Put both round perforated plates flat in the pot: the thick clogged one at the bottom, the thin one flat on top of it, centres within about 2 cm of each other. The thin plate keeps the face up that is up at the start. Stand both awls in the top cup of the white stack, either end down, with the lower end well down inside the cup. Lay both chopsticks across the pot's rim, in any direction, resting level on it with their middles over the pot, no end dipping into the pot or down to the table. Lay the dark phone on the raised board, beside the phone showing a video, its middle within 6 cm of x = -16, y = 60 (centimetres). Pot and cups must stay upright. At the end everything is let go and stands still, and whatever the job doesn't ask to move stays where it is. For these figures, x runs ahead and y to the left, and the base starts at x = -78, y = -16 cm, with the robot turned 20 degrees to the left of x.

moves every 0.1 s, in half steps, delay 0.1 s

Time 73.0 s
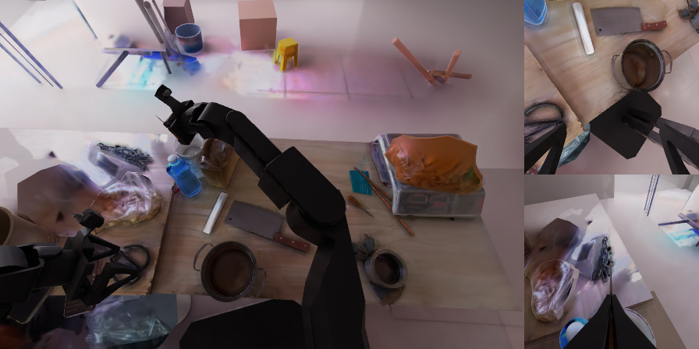C561 R434616354415543531534499594001e531598286 L431622265550584519577466446092e352596201

R508588510
R507584506
R504574499
R504558499
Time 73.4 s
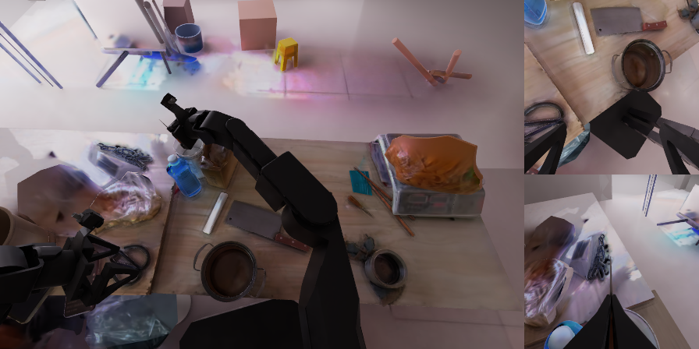C561 R434624356415542532536501593001e529602287 L431622265550584519577466446092e352596201

R505554497
R504552499
R505558497
R505560497
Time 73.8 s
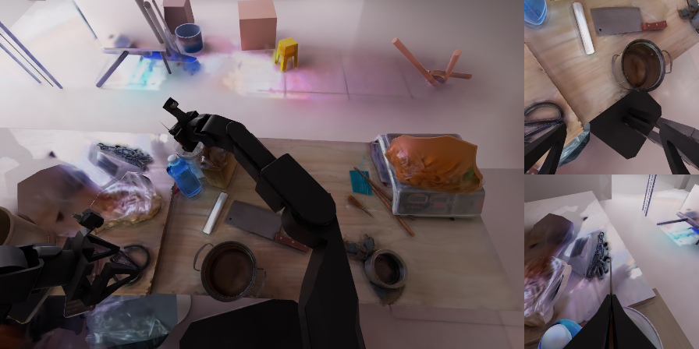C561 R433628356415542532536501593001e529603287 L431622265550584519577466446092e352596201

R505556497
R505552497
R505554497e503530503
R505550497e503528503
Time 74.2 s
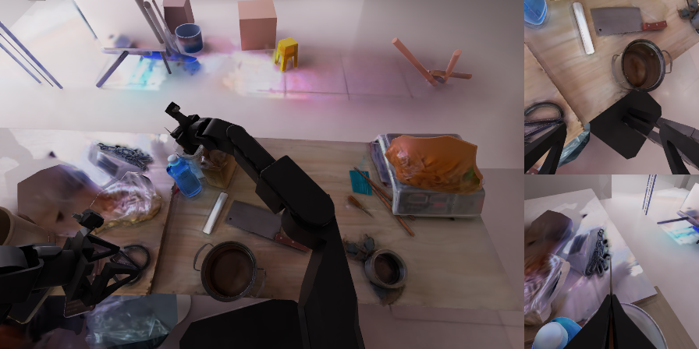C561 R434631356416543532536500593001e528605287 L431622265550584519577466446092e352596201

R503540495
R503528497
R503524497
R503524497
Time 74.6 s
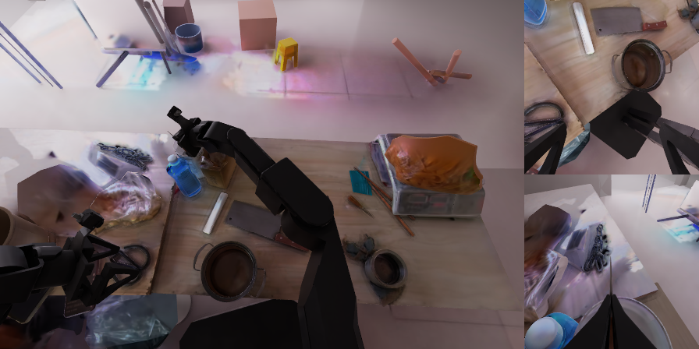C561 R434634356416544532536500593001e529607288 L431622265550584519577466446092e352596201

R503524497
R501522496
R502516499
R502506500
hold
